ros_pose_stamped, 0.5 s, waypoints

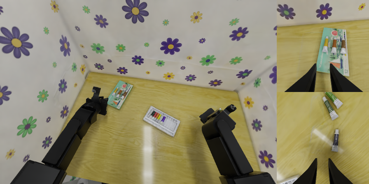R 399 -321 80, 27 -23 -94, -81 -58 -9, 20. L 520 203 93, 79 -23 -58, -29 -96 -1, 25. Base. Camera 214 28 678, 51 -1 -86, 0 -100 1
right_pose: {position: {x: 0.3985, y: -0.3210, z: 0.0796}, orientation: {x: 0.870, y: -0.459, z: 0.175, w: 0.039}}
right_gripper: {position: 0.0202}
left_pose: {position: {x: 0.5202, y: 0.2033, z: 0.0929}, orientation: {x: 0.878, y: -0.130, z: 0.457, w: 0.063}}
left_gripper: {position: 0.0246}
base: {forward: 0.0000, left: 0.0000, turn_left: 0.000}

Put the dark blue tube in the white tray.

right_pose: {position: {x: 0.3871, y: -0.3585, z: 0.0616}, orientation: {x: 0.858, y: -0.490, z: 0.141, w: 0.061}}
left_pose: {position: {x: 0.5202, y: 0.2033, z: 0.0929}, orientation: {x: 0.878, y: -0.130, z: 0.456, w: 0.064}}
left_gripper: {position: 0.0253}
